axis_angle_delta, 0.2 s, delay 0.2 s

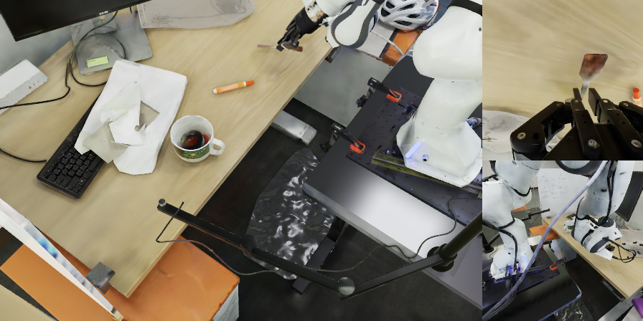R 528 -119 60, 47 25 -84, -41 91 4, 19. Camera -9 835 1183, 30 -41 -86, -81 -59 0

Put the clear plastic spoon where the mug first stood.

position: 1.0 -2.5 -2.3; rotation: 0.16 -0.99 -0.05 5.9; gripper: 0.0
